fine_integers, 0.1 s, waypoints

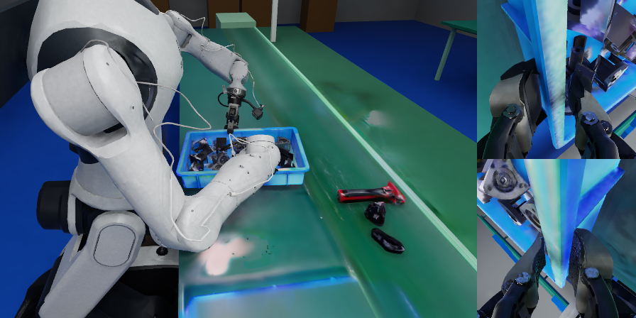R 254 141 84, -25 69 -68, -9 -71 -69, 21. L 295 420 86, -22 -54 -81, -16 -80 58, 20. Camera 151 -727 707, 13 83 -55, 99 -15 0
25360,14098,8366,-23409,-194,3473,2083,29461,41953,8559,25102,-2985,-2209,2036

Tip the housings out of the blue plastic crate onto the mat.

25391,14194,9056,-23325,-317,3354,0,29739,42019,9148,25106,-3042,-2058,0
